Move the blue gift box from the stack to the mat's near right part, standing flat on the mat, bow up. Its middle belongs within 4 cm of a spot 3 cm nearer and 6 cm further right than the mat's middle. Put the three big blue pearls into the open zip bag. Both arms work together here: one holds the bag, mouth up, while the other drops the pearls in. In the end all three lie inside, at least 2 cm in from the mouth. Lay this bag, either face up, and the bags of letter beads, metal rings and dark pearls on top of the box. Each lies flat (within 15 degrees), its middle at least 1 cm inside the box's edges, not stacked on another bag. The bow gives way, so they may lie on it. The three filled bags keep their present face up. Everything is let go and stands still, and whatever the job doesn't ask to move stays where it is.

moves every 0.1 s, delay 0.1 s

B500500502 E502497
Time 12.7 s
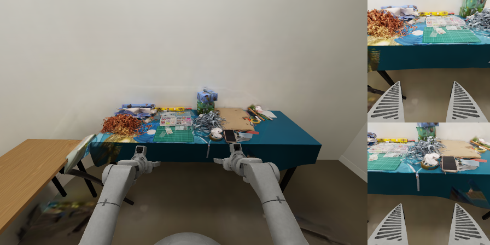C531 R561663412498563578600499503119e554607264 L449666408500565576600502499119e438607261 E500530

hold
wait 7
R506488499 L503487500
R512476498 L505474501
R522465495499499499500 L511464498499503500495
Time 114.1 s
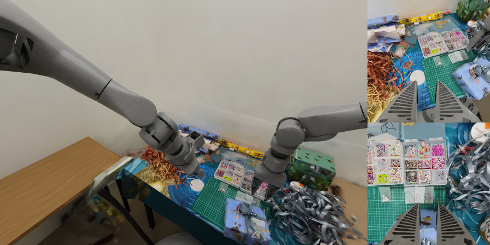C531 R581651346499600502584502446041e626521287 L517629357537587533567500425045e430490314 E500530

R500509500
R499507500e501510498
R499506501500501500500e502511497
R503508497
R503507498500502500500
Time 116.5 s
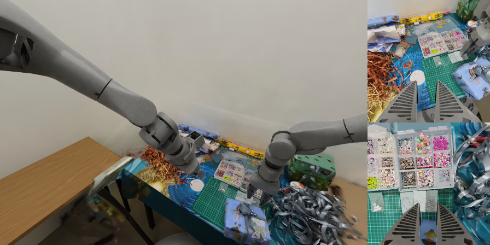C531 R580664348499600504582503443041e624530289 L517629357537587533567500425045e430490314 E500530

R502509494
R501505498
R501504500
R500502500
Re501505498
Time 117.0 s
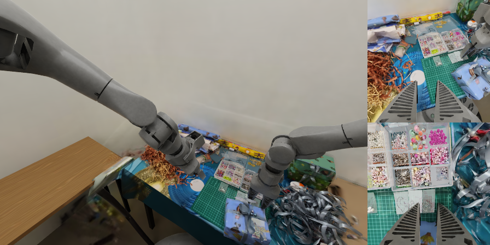C531 R581668346499600503582502443041e624532289 L517629357537587533567500425045e430490314 E500530

R503500498e503505495
R507502492
R507502490
R508501490
R508500490
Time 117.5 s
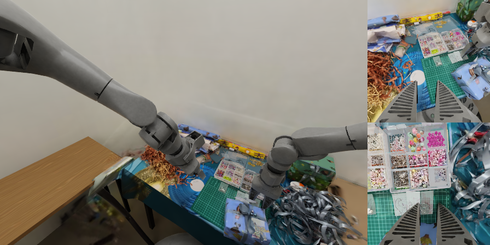C531 R583668346499600504582503442041e625533287 L517629357537587533567500425045e430490314 E500530

R508500491
R505500493
R502501495
R500499498
R499498500
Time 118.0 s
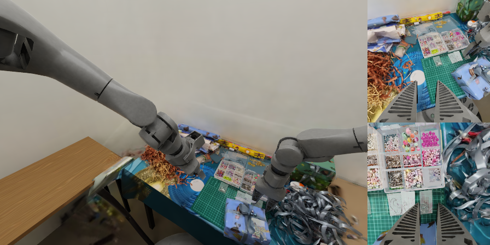C531 R585668344499600503582503442041e627533285 L517629357537587533567500425045e430490314 E500530

R500498503499501500495
R501498505499501500495
R501499504
R500500501
R499500500
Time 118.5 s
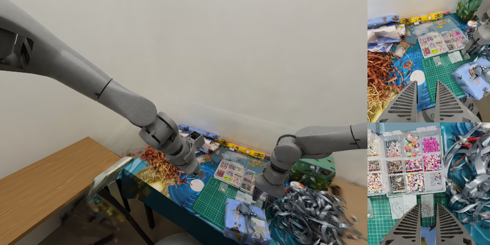C531 R586667347499600503581503442035e626533286 L517629357537587533567500425045e430490314 E500530

R499500501
R500501502
Re500505500
R498501498e500505498
R501502494
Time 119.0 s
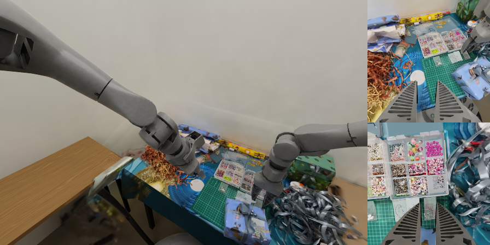C531 R586666350499600504581503442035e625534287 L517629357537587533567500425045e430490314 E500530

R501501496
R500500497
R501501497
R500501498
hold
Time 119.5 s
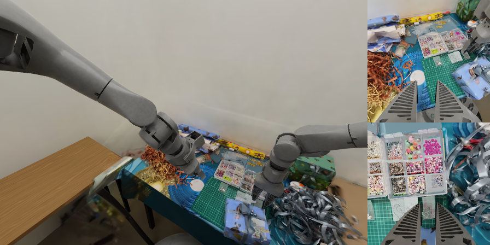C531 R586667349499600503581502442035e625534287 L517629357537587533567500425045e430490314 E500530

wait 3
R500501500
R500503500
R500503500
R500503501
R500502501
R499501501
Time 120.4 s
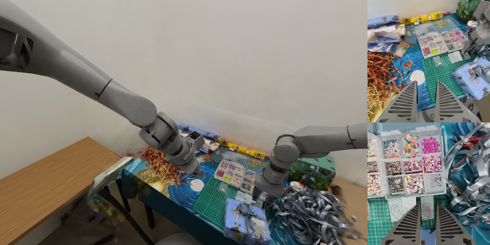C531 R587668348499600502581502441035e625535287 L517629357537587533567500425045e430490314 E500530

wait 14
R499500501500499500495
R499500501500499500495
R499500501501500500494
R500500501500500500495
R500500501500500500495
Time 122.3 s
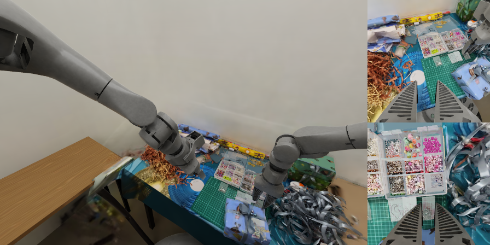C531 R586668348499600502582502442029e625535287 L517629357537587533567500425045e430490314 E500530

hold
hold
hold
R500500501500501500507
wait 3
R500487501500498500500
R500474501500496500500
R499459501501493500500
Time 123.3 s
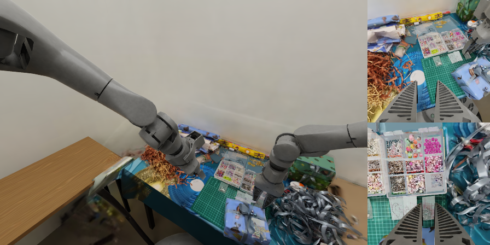C531 R586665348499600502583502444028e625534287 L517629357537587533567500425045e430490314 E500530

R500451501501492500500
R488455497500491501500
R477462494500491501500
R468476491500492500500
R465487492501493500500e494483513
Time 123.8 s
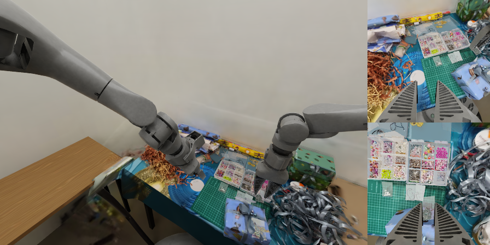C531 R580646346499600502590502457028e627527283 L517629357537587533567500425045e430490314 E500530

R465492491501494500500e491482516
R480493497501496500500
R479499495500497500500
R475503491499496500500
R473503490499495500500
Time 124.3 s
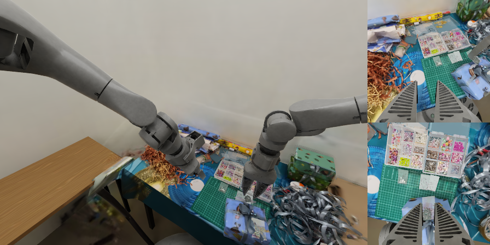C531 R566643342498600503594503466028e625522289 L517629357537587533567500425045e430490314 E500530

R478503492500496500500e489490516
R488502495e492489511
R493503498
R492505499500499499500
R492507496
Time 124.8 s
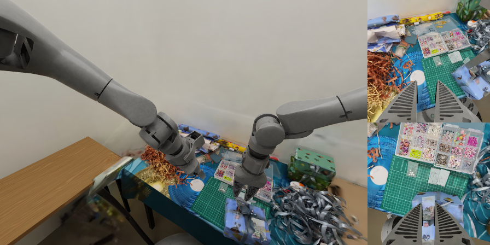C531 R558645340498600503596503471028e621519295 L517629357537587533567500425045e430490314 E500530

R493506497
R494505497
R495504497500500500500
R497504498
R499505500e497497504
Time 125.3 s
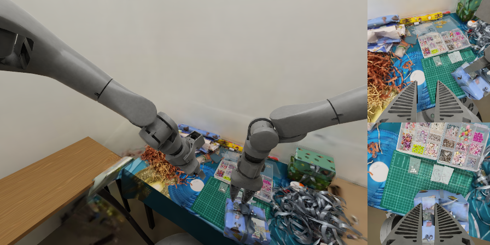C531 R555648339499600502596502472028e619520297 L517629357537587533567500425045e430490314 E500530

R500505501e497497504
R502505501
R502503501
R503502499
R503502499
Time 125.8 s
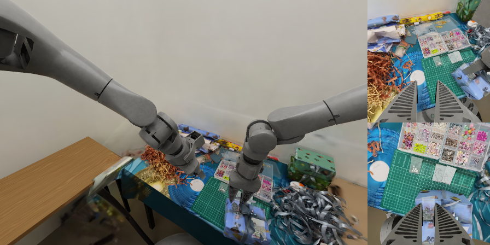C531 R554649339498600503596503472028e618519299 L517629357537587533567500425045e430490314 E500530

R503502499
R503501500
R503501500
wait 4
R500500500500500500514
R500500500500500500511
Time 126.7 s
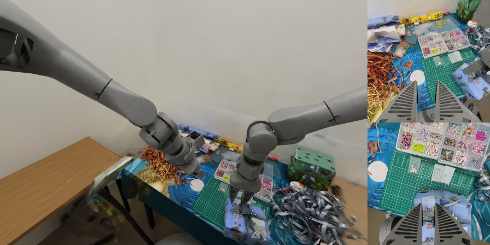C531 R554650339499600502596502472030e618519299 L517629357537587533567500425045e430490314 E500530

R500500500500500500506
hold
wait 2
R500490500
R500480500
R510472496500501500500
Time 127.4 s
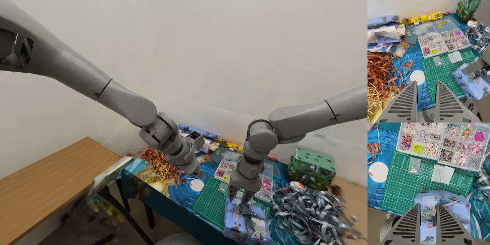C531 R555647339499600502596502471038e619519297 L517629357537587533567500425045e430490314 E500530

R519468493500502500500
R527474493501503500500
R530481494501504500500
R527486496501504500500e514493473
R528490499502504499500e511494474
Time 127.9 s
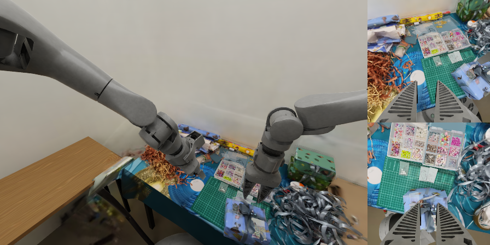C531 R567637334500600502594501465038e626515284 L517629357537587533567500425045e430490314 E500530

R527491502503503499500
R524493500
R519494500501502500500
R513495502e503495491
R511497502e501492494
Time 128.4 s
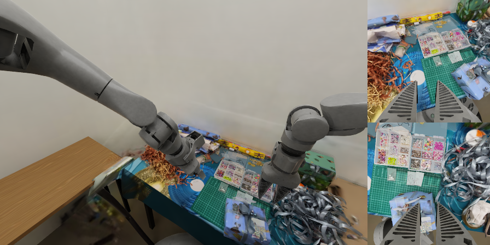C531 R579635333501600503592500460038e631516273 L517629357537587533567500425045e430490314 E500530

R511496502501500500500
R510497501
R508497501501501500500
R507498501e500494498
R506498501e499491500
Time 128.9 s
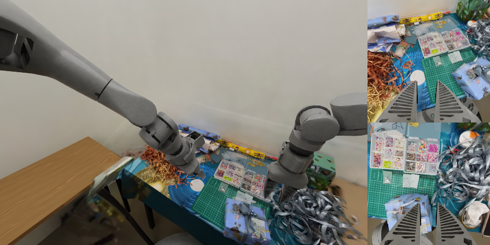C531 R584634333501600504591501458038e632515270 L517629357537587533567500425045e430490314 E500530

R506497502
R505497501
R505498500500500499500
R503499500
hold
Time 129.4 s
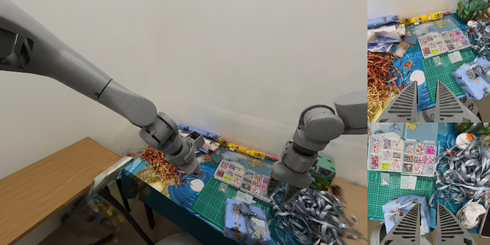C531 R587634333502600504590500457038e632513269 L517629357537587533567500425045e430490314 E500530

hold
hold
hold
hold
hold
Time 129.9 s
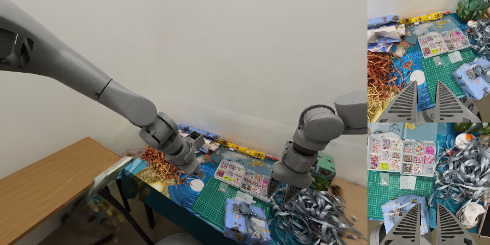C531 R587634333502600504590500457038e632513269 L517629357537587533567500425045e430490314 E500530

hold
hold
hold
hold
hold
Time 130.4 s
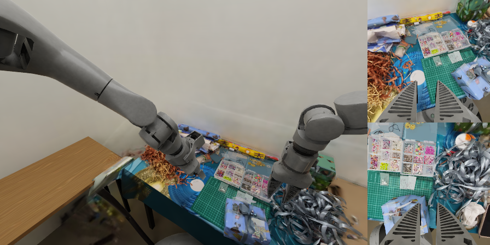C531 R587634333502600504590500457038e632513269 L517629357537587533567500425045e430490314 E500530

hold
hold
hold
hold
hold
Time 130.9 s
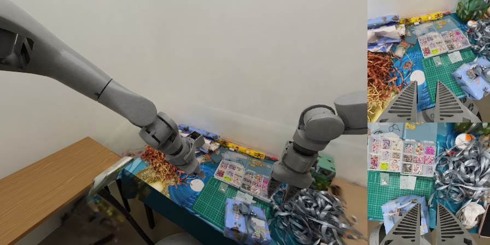C531 R587634333502600504590500457038e632513269 L517629357537587533567500425045e430490314 E500530

done
